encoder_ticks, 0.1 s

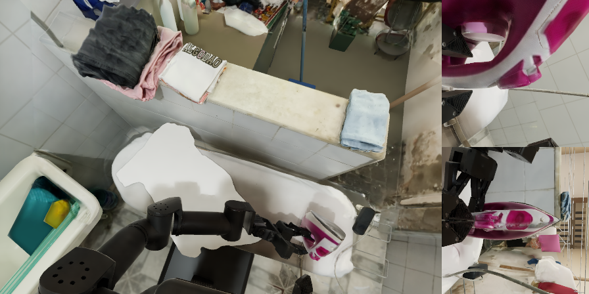R joints 65 -23 6 -99 -8 -59 -24, 151 -323 140, 98 -14 -11, -14 -99 -1, 0. L joints -34 0 -83 -67 1 -3 -16, 266 -342 57, 3 -92 -38, -92 13 -38, 47. Camera 233 13 1012, 29 10 -95, 33 -94 0
2789,1786,2121,925,1957,1377,1776,0,1663,2054,1107,1288,2054,2015,1865,47

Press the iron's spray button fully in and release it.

2789,1786,2121,925,1957,1377,1776,0,1662,2054,1106,1287,2053,2020,1865,54
